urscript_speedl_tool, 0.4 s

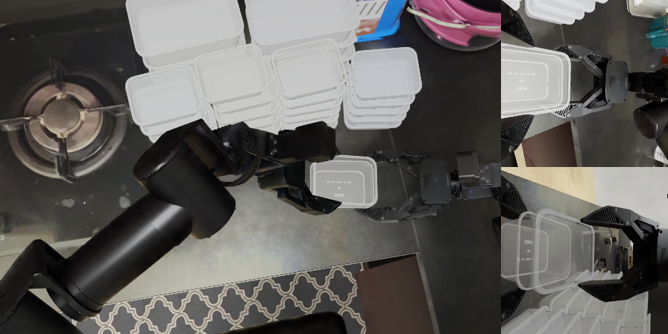R 188 937 201, -95 31 2, 2 0 100, 75. L 143 879 202, 71 71 -2, -3 0 -100, 80. Camera 1023, 0 97 25, 100 0 0

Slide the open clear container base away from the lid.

speedl(in_tool([-0.079, 0.011, -0.101, -0.34, -0.02, 0.12]), a=5) # right
rq_move(168) # right
speedl(in_tool([-0.043, 0.006, -0.026, 0.00, 0.00, 0.00]), a=5) # left
rq_move(157) # left
